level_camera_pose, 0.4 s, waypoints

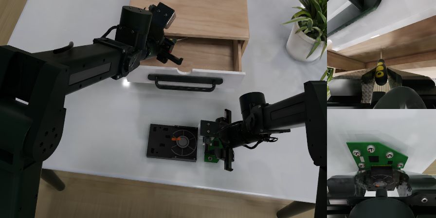R 141 786 272, -56 83 5, -11 -1 -99, 42. L 15 600 494, 48 61 63, -80 0 61, 19. Camera 817, 1 90 44, 100 -1 0
R535696318444583505489499401042 L504650374548561563420500561019

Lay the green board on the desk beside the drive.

R535698319443582506490500401020 L498658373543580542431499573014
